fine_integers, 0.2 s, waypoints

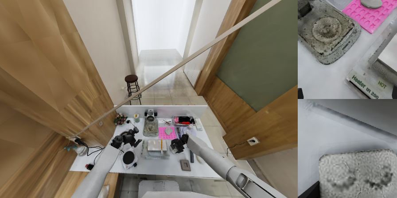R 411 -157 15, -18 43 -89, 91 40 1, 75. L 451 187 231, 44 -54 -71, -78 -63 0, 89. Base. Camera 160 58 978, 71 3 -70, 0 -100 -4
41102,-15715,1509,-14822,-22800,-3738,7540,45060,18691,23117,23849,-11323,9743,8894,0,0,0

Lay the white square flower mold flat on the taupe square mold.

40977,-14809,3377,-14746,-22840,-4018,6885,45063,18678,23094,23867,-11318,9749,8962,0,0,5
